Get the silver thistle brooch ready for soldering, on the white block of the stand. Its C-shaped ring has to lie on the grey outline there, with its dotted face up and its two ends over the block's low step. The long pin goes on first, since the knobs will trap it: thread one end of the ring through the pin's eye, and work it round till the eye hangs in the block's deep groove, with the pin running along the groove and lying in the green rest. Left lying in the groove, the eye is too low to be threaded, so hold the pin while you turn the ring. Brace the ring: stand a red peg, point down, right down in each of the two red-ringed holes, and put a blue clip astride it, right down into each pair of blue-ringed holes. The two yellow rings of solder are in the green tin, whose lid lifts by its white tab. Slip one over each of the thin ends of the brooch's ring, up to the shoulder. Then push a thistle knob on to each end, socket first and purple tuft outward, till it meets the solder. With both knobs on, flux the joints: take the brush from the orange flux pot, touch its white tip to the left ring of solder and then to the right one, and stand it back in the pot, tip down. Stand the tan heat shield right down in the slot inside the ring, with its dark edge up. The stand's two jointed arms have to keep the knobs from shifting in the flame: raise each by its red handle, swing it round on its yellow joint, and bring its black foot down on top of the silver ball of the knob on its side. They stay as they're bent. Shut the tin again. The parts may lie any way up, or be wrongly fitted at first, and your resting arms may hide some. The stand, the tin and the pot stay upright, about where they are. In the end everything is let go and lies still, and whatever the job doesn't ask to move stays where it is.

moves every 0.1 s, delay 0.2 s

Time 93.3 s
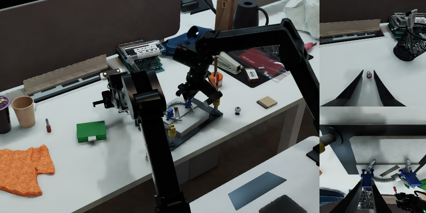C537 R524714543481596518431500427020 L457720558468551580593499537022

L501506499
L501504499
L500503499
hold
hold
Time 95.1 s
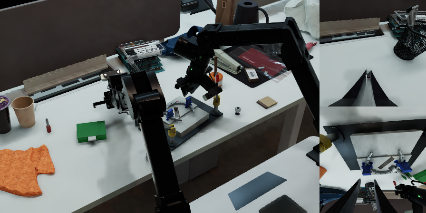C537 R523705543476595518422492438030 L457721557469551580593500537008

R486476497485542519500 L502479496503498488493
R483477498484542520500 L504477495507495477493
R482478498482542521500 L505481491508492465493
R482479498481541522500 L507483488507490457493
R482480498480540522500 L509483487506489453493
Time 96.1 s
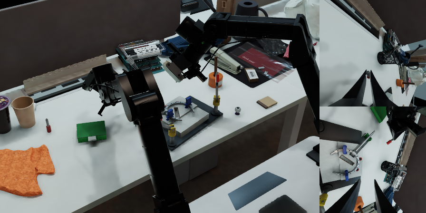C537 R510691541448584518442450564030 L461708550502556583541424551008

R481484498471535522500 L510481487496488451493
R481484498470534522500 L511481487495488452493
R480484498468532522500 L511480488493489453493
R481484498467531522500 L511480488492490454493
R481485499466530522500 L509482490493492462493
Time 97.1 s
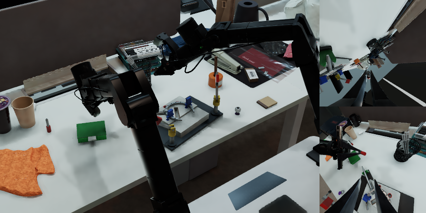C537 R494685539423562514543535584030 L465698542536546581439446557008

R481494500460522520500 L502493499
R481498500459520520500 L502493499
R481505500462517518500 L502495499
R480510501465515517500 L501497499
R476510502478510512500
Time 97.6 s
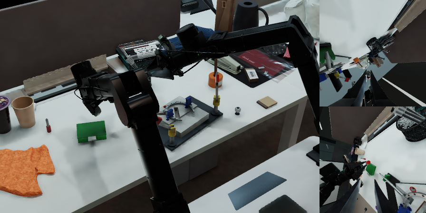C537 R486685539412547510548583529030 L465697542536545581438446557008

R472506503489505507500
R480497501497501505500
R491492500500500504500
R497490501501500503500
R497491502501501503500
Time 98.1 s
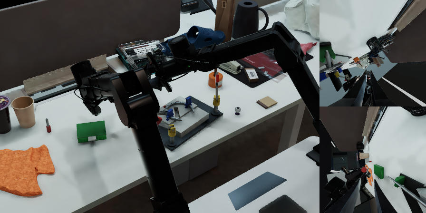C537 R478691540410542509543590507030 L466696542537545581438446558008

R497492501501501503500
R497492501
R498493500
R499495500
R499497500
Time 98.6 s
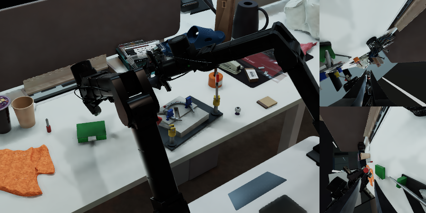C537 R478690540409540509541591507030 L466696542537545581438446558008

R499498500
hold
hold
hold
hold
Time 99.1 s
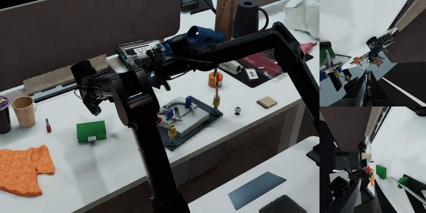C537 R477689540409540510540591507030 L466696542537545581438446558008

R496502500505497503500
R492503501511495507500
R489507501514493509500
R489509501515492508500
R489507501515492508500
R490505501515493509500
R487505500510495506500
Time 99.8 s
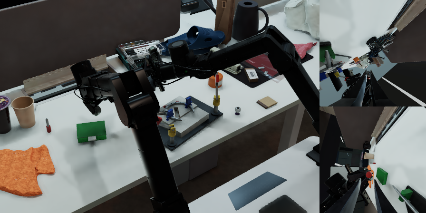C537 R473690540404526508527592527030 L466696542537545581438446558008

R484504501506497503500
R490502500502498501500
R496504498
R500504499
R500504499
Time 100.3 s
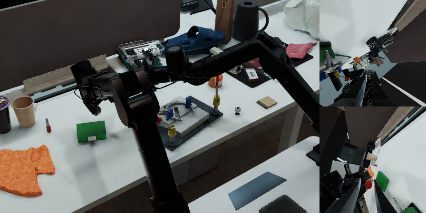C537 R468691541402519506520591536030 L466696542537545581438446558008

R500504499
R500504499
R500504499
R500503500
hold
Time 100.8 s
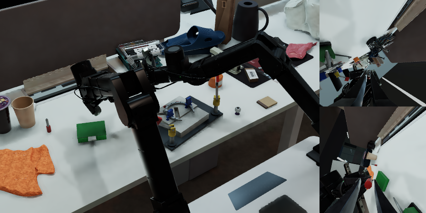C537 R468692540402520505520591536030 L466696542537545581438446558008

hold
hold
hold
R501500500501500500478
R501501500500500500478
R500500500500500500487
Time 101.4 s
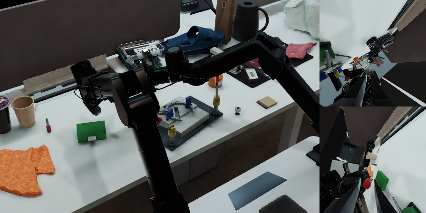C537 R468692540402520505520591536020 L466696542537545581438446558008

R500500500500500500494
R500500500500500500494
R500500500500500500494
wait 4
L500501500500500500515
L500501500500500500515
L500501500500500500512
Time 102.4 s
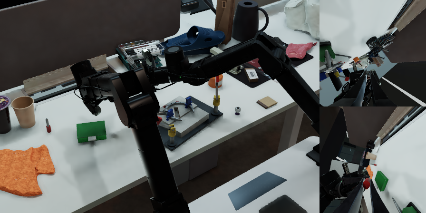C537 R468692541402520505521591537014 L466696542537545581438446558010

hold
hold
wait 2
L494495489500500501500
L488489478500500502500
R506498503 L478494477499498514500
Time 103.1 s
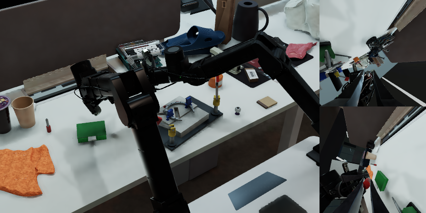C537 R468692541402520505521591537014 L465696541537545581438446558022

R511495506 L473504483498497525500
R520496505507502492490 L467515488495496536500
R525496502514504485490 L461518488493495541500
R532503498522503476490 L457518487490495544500
R537512497526502469490 L455516488489496545500
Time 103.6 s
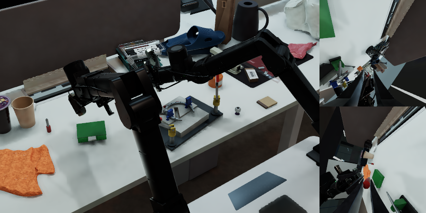C537 R474693542405529508529586542013 L452697533512558581460428557022

R540517497527498464490 L455515488486497544500
R541517497527495463490 L456515489483497543500
R541516497526492462490 L455515488480497542500
R541513498526490462490 L455518487477496541500
R536512498521489467490 L454519486473495539500
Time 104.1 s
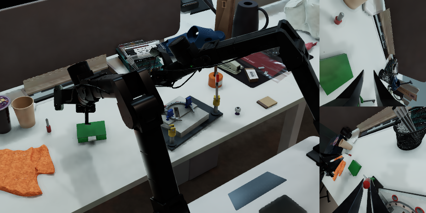C537 R491700540429566523559539570013 L433704528465567566506432573022

R532511498517489472490 L454517486472495537500
R521517500511493482490 L455514486470494534500
R512524500506497490490 L456511486469493532500
R505519500502499496490 L466508488474494524500
R502508501 L474506489480494518500
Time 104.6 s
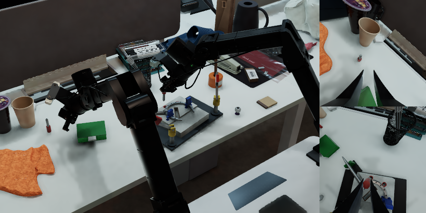C537 R503706539452582531555501583013 L413713522427559534526479594022

L485501494489496510500
L493500496495498505500
L497499498498499502500
L498500498
L498500498
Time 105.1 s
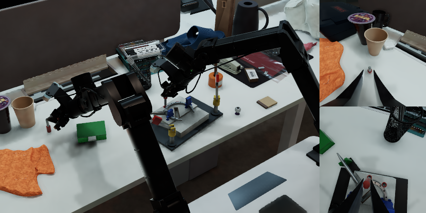C537 R503709539452582531555500584013 L407715520418552522525498597022

L498500498
L498500498
hold
hold
hold
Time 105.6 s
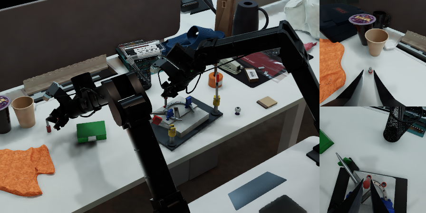C537 R503709539453582532555499583013 L406715519417552521524499597022

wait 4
R500502499 L501501502500496500500
R501504499 L501501504500493500500
R500505499 L499509503500494500500
R499504499 L496516502499497499500
R498504500 L492519500
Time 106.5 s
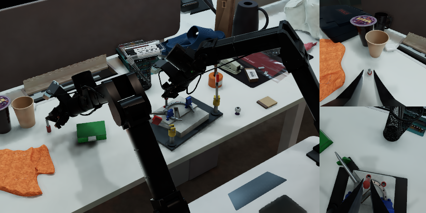C537 R504710539453582532555499583013 L406715521415551517519500598022

R498504500 L490517500
R498507500 L493509501
R499511500 L497503501
R499514500 L500499502
R499517499 L500499502
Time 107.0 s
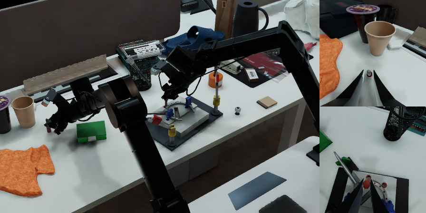C537 R503711539452581532555500583013 L403722521416552514517501599022

R500514499
R500509500
R500505500
R500506499
R500506499
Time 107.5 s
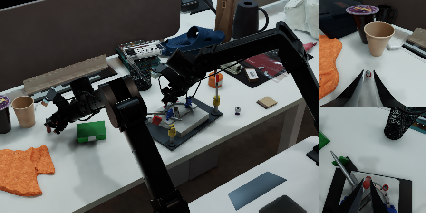C537 R503714539452581533555499583013 L403722521416552515518500598022

R500506499
R500504499
R500502499
hold
hold
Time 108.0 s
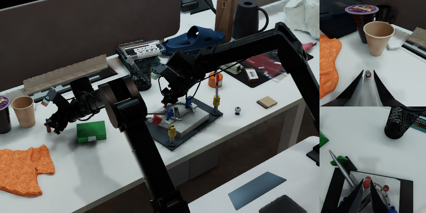C537 R503715539452582533555499583013 L403722521416552515518500598022

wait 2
R500501500500500499517 L500499500501500500478
R500500499500500499517 L501499500501500500478
R500500500500500500513 L500500499500500500490
L501500499500500500493
R499498501 L501500499500500500493
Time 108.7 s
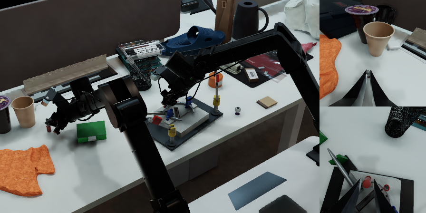C537 R503716539453583532555499583029 L403722521416552516518500598007

R499498501 L500500499500500500493
hold
R503488500500501501500
R505476498499502501500
R501472501494511509500
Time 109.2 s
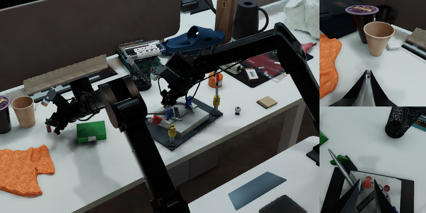C537 R503715539453582532555499583029 L403722521416552516518499598007

R494474505489519517500
R489478508482526524500 L501490500
R486478509478529528500 L501481501
R484475510476529530500 L512479508510504495493
R483474510475528531500 L523483515519507491493
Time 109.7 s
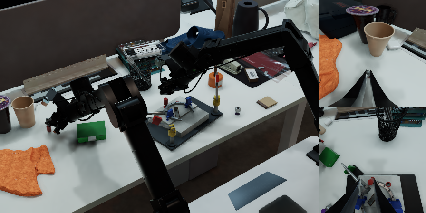C537 R500704542443575533573528562029 L403719521416552515518500598007

R484474510474527531500 L537487523529510484493
R484474510473526531500 L545487530535513480493
R484473510471524532500 L550484534537514476493
R485473511470523533500 L550482534537515474493
R485474511472519530500 L551482533534516471493
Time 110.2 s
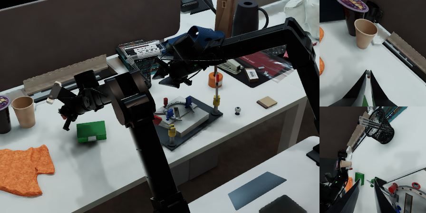C537 R493694547427558535565576508029 L419712530435557550526455585007

R484476509474516528500 L552481534532517469493
R480489510483510518500 L554480534528519467493
R475502511491505509500 L555480533526520466493
R484506507497501503500 L557480532522522465493
R494503502 L558481531519524464493
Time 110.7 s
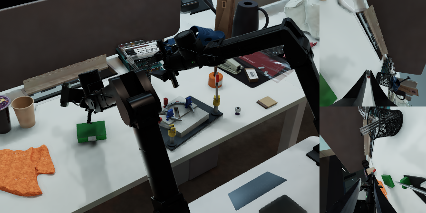C537 R484687552418543537534589470029 L443703544479545587509413548007

R498497501 L558484530514526464493
R498497501 L557483529511528465493
R498497501 L547485523507524473493
L537489516503519480493
L520493509501510489493
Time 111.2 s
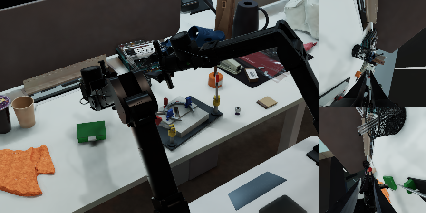C537 R483688553417543537533589469029 L467695557532522592474409531007

L509498503501505495493
L503501501
L502501501
L503501501
L503501501
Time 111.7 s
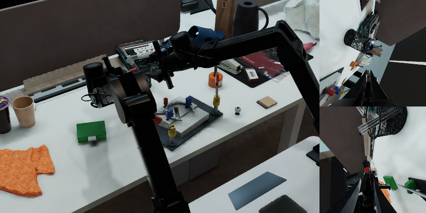C537 R483688553417543536533589469029 L471693559541518590468411532007

L501501501
hold
hold
hold
hold
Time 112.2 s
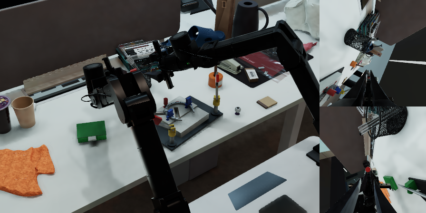C537 R483688553417543536533589469029 L471693559542517589468411532007

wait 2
R493503503497501500500
R486506507494502499500
R485510508493502498500
R486513507493502497500
R488512506496501497500
R490511504498500498500
R495508502
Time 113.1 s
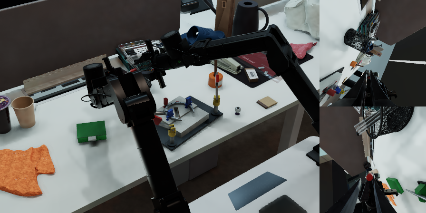C537 R475690557418546535532587462029 L471693559542517589468411532008

R499504500
hold
hold
hold
hold
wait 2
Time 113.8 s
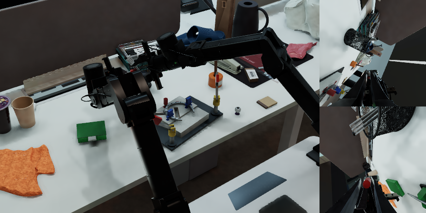C537 R474692557419547535533586461029 L471693559542517589468411532008

hold
hold
R500499500500500500479
R500500500500500500479
R500500500500500500488
